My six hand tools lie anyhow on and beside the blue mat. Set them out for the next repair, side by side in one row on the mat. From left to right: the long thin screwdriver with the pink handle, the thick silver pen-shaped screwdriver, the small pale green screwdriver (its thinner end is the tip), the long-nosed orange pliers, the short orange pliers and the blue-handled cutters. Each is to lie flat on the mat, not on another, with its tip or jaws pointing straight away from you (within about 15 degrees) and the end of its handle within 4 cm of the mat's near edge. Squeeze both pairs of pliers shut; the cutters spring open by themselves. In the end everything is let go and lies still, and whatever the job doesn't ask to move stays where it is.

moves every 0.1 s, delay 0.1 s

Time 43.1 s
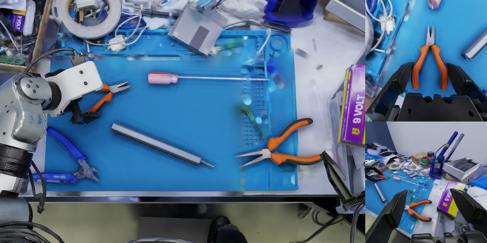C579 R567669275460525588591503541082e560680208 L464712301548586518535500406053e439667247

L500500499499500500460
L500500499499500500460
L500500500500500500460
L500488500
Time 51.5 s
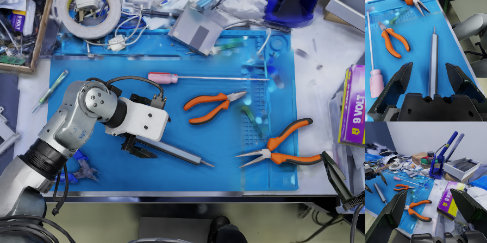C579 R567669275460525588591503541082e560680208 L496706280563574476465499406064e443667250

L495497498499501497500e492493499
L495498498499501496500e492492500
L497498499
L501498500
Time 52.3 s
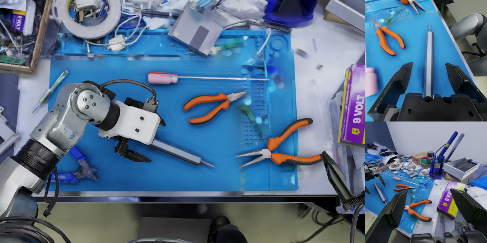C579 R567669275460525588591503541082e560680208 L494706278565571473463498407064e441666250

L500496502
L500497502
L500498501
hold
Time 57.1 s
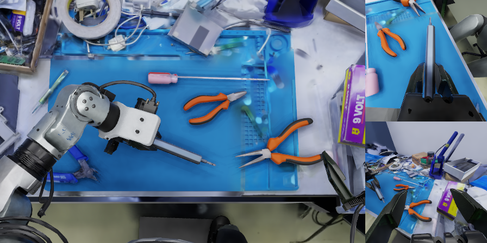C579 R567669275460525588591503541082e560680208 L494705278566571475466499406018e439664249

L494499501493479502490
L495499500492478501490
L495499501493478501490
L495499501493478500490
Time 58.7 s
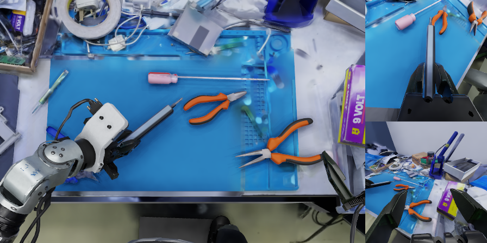C579 R567669275460525588591503541082e560680208 L484704282561570538568480429018e432673230

L491499501502478503490
L490500500502478504490
L490500500502478505490
L490501500502478505490
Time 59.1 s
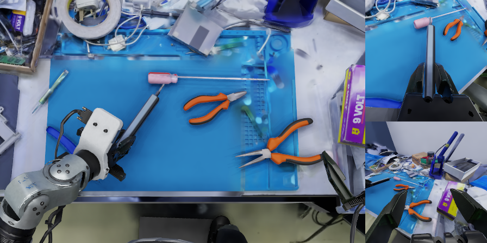C579 R567669275460525588591503541082e560680208 L481703283545570555585485450018e437680226

L490504499501478506490
L490507498501478507490
L491509497501479507490e515511489
L492510497501479508490e516509489
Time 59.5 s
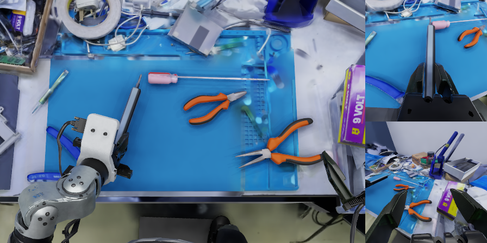C579 R567669275460525588591503541082e560680208 L477704284524571567596491475018e445685223

L493511498500480508490
L495511498500482507490
L494510497499486506490
L497510496499492504490
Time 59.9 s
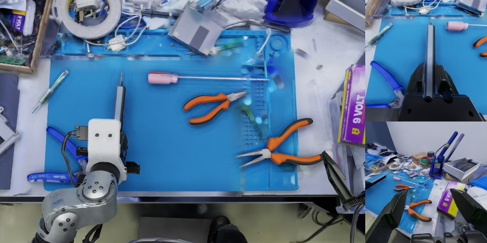C579 R567669275460525588591503541082e560680208 L474707284502571570600499498018e450688221

L500510496499498502490
L502511496
L503511496
L502509496
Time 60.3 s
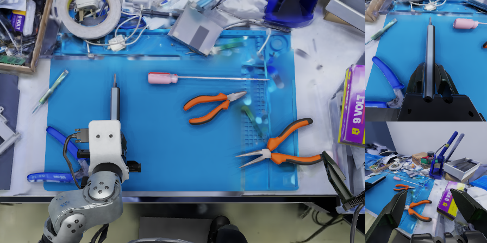C579 R567669275460525588591503541082e560680208 L474709284500571570600500501018e451688220

L502506496
L502504496
L503504496
L503504496
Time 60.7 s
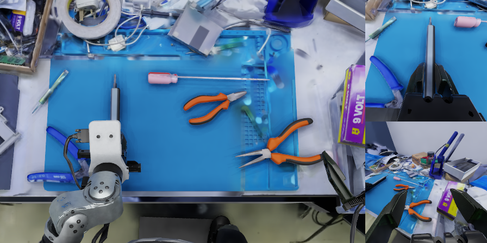C579 R567669275460525588591503541082e560680208 L474710285499571570600500501018e450688219

L503503495
L502502496
L502501498
hold
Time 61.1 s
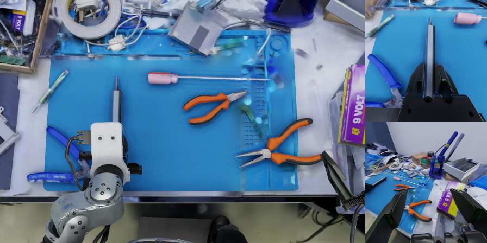C579 R567669275460525588591503541082e560680208 L474711284500572570600501500018e450688219

hold
hold
hold
L500500500500500500514
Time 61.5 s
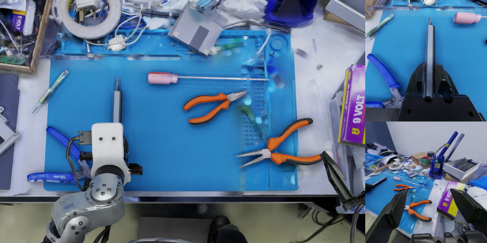C579 R567669275460525588591503541082e560680208 L474711283500572570600501500018e451688219

L500500500500500500513
L500500500500500500510
hold
hold
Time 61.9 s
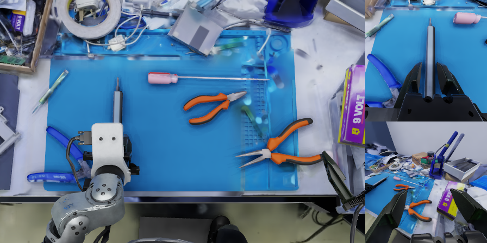C579 R567669275460525588591503541082e560680208 L474711283500572570600501500029e451688219

hold
L500491500
L499481500
L491478506495506500500
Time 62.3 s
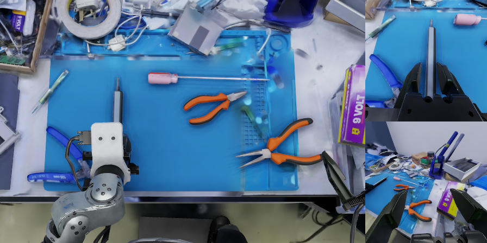C579 R567669275460525588591503541082e560680208 L474708284499571570600501501029e450687221

L482481510491511500500
L474492514486516501500
L473500514484518500500
L471505515483518500500e464462528
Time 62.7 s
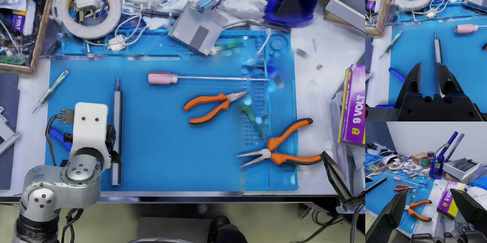C579 R567669275460525588591503541082e560680208 L466703289507579561599504484029e443681232

L471507515483518501500e470460526
L469508516484517503500
L469509516485516504500
L474508510490509505500
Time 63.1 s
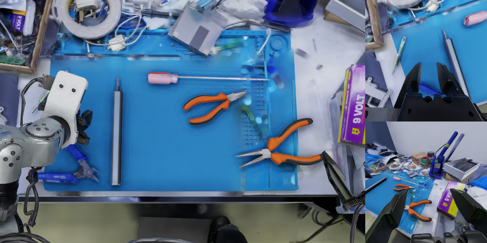C579 R567669275460525588591503541082e560680208 L457704295518589542592500461029e434667241

L477507509492508505500
L482505509492509503500e497470512
L475501514493508505500
L481505508494505503500
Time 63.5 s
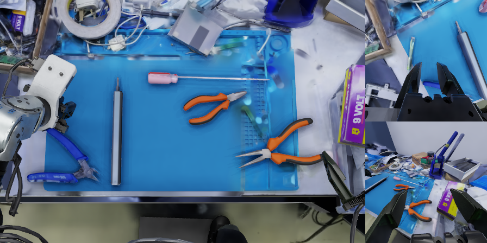C579 R567669275460525588591503541082e560680208 L451705299518593532587500450029e431657246

L483504506495504503500
L484500507497503503500
L485497509499502503500
L487498507499502502500
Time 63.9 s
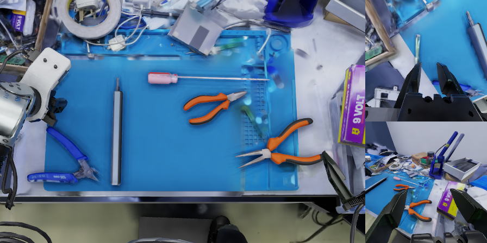C579 R567669275460525588591503541082e560680208 L446707299517596524583499445029e433653249

L489497508499502502500
L489496509500502502500
L489496509500501502500
L491495508500501501500
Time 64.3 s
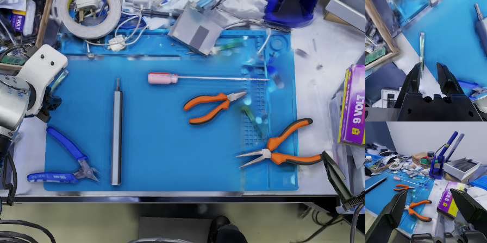C579 R567669275460525588591503541082e560680208 L444708300516597520581499441029e434651251

L493494507
L495494505
L496494505
L497494505502498500500
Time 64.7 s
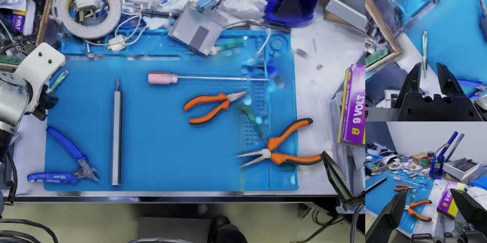C579 R567669275460525588591503541082e560680208 L443708301516597519580499440029e435651251

L497494505502498500500
L497495504
L498496503
L499498502
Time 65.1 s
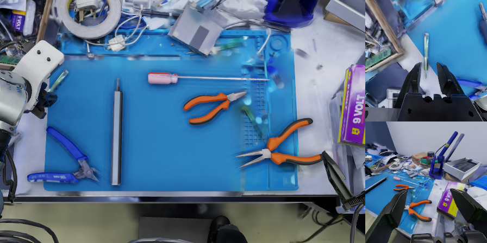C579 R567669275460525588591503541082e560680208 L443707302516597520580500440029e435651252

hold
hold
hold
L500502502
L500504503500499500500
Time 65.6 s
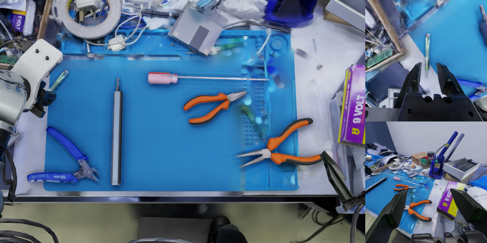C579 R567669275460525588591503541082e560680208 L443707302516597521581500441029e435651252

L499505504
L499507502
L499507501
L500508500
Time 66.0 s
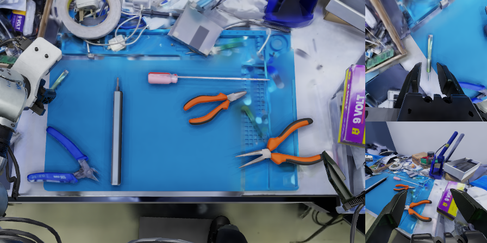C579 R567669275460525588591503541082e560680208 L442708304516596522581500442029e436651252

L500509499
L500510499
L500510499
L500509499
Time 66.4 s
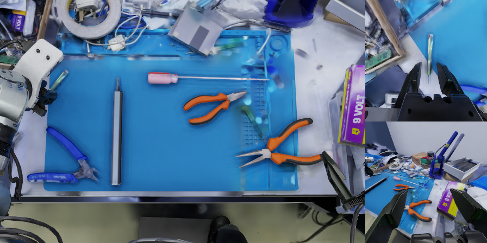C579 R567669275460525588591503541082e560680208 L442711303516596521581499442029e437653253

L500506499
L500503499
L501503499
L501503499
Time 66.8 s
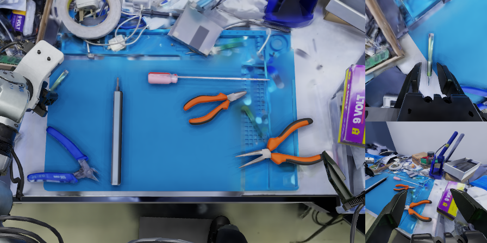C579 R567669275460525588591503541082e560680208 L442712304516596522581500442029e437653253

L501503499
L501503499
L501502499
L500500500
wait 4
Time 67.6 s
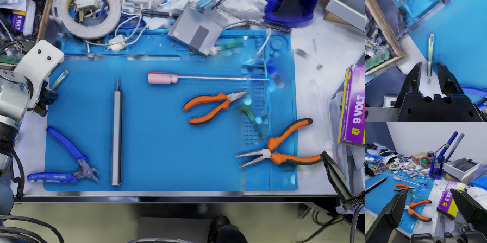C579 R567669275460525588591503541082e560680208 L442712304516596521581500442029e437653253

L500500500500500500471
L500500500500500500471
L498500500501499501485
L498500500501499500491
